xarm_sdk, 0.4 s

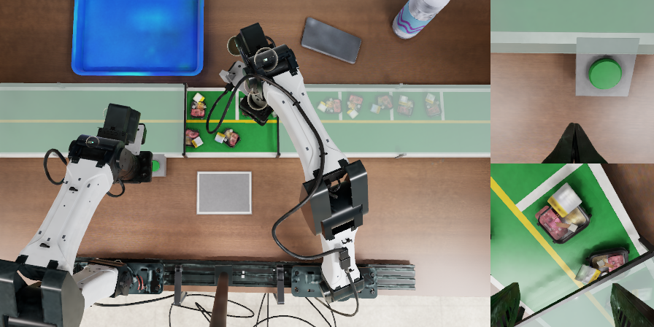R 403 -71 111, 1 -1 -100, 82 -57 1, 59. L 246 213 91, -2 0 -100, 1 -100 0, 0. Camera 157 -17 998, 12 -2 -99, 2 -100 2
right.set_servo_cartesian([403.3, -71.5, 110.9, 179.4, 0.1, 55.0])
right.set_gripper_position(541)
left.set_servo_cartesian([245.8, 212.9, 90.7, -179.9, 1.2, 0.9])
left.set_gripper_position(0)

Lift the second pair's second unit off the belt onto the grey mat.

right.set_servo_cartesian([403.9, -74.6, 102.1, 180.1, 1.0, 56.5])
right.set_gripper_position(546)
left.set_servo_cartesian([245.8, 212.9, 90.5, -179.9, 1.2, 0.9])
